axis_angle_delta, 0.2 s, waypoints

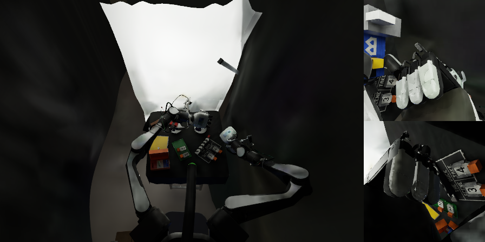R 424 -270 91, 0 1 -100, -92 -40 0, 97, tips 26 133 65, 32 7 74, 21 72 4, 37 72 -9, 51 70 -22. L 560 -87 146, 25 -10 -96, -34 -94 1, 22, tips 28 -97 81, 26 -48 82, 14 -73 20, 29 -74 7, 44 -78 -6. Camera -118 18 1182, 54 2 -84, 1 -100 -1

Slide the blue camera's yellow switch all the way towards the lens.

right position: 0.0 0.0 0.0; rotation: -0.72 -0.21 0.66 0.1
left position: 0.0 0.0 -0.1; rotation: 0.02 -0.58 0.81 0.1; gripper: 2.7; thumb: 0.0 0.0 0.0; index: 0.0 0.0 0.0
